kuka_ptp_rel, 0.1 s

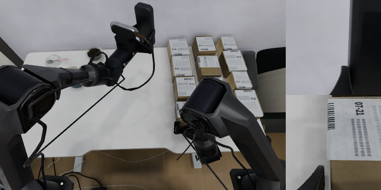R joints 50 138 -20 40 -64 22, 253 -182 60, 71 0 -70, 0 -100 0, 99. L joints -30 121 -68 2 -49 -5, 494 -5 338, 83 -55 0, -55 -83 9, 62. Camera -1 3 770, 48 1 -88, -3 -100 -3

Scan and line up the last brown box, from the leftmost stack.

R: PTP_REL {A1 0.44, A2 -5.09, A3 1.49, A4 1.67, A5 3.14, A6 -2.33}
R: GRIP(99.7)
L: PTP_REL {A1 0.47, A2 -0.63, A3 -0.18, A4 -0.41, A5 4.55, A6 1.44}
L: GRIP(44.7)
